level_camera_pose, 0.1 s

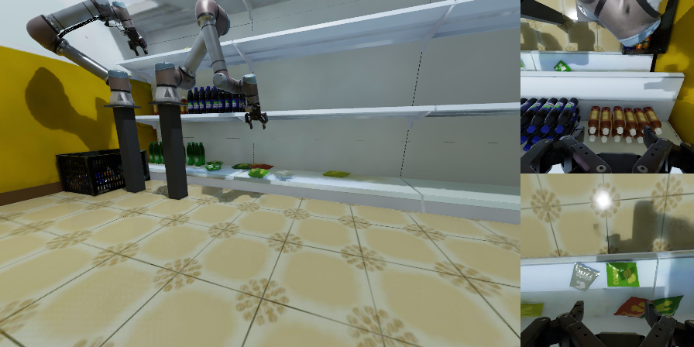R -15 1 1295, 16 92 36, -91 -1 42, 87. L -937 -572 1696, 15 88 44, -94 -1 35, 88. Camera -608, 0 23 97, 100 0 0
R496500574516592536409499542087 L266357674515588544406499535088

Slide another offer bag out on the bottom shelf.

R497506575516592535410499544088
